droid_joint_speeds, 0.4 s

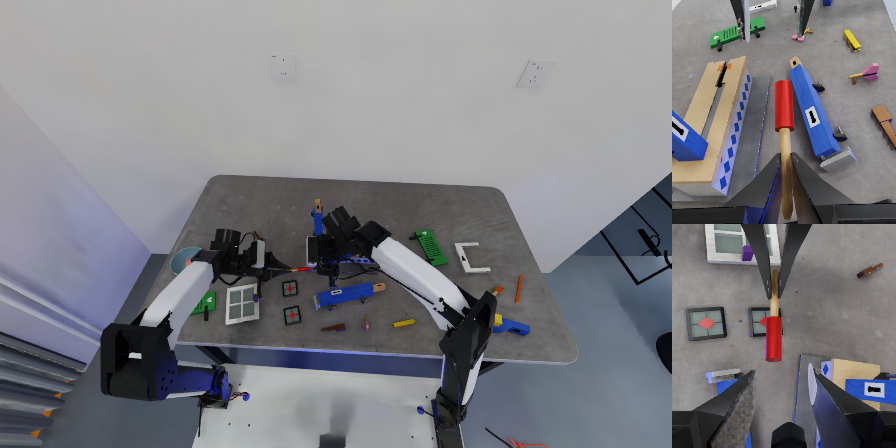R joints 48 106 105 -55 -13 -51, 299 64 232, 18 54 -82, 95 11 28, 32. L joints -3 78 54 -36 55 74, 295 150 186, 24 -83 -51, -96 -12 -26, 6. Camera -105 -5 890, 64 3 -77, 5 -100 1

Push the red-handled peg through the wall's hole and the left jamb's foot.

[0.00, 0.00, -0.01, 0.01, 0.00, 0.00, 0.66, 0.00, -0.01, -0.01, 0.02, -0.01, -0.03, 1.00]
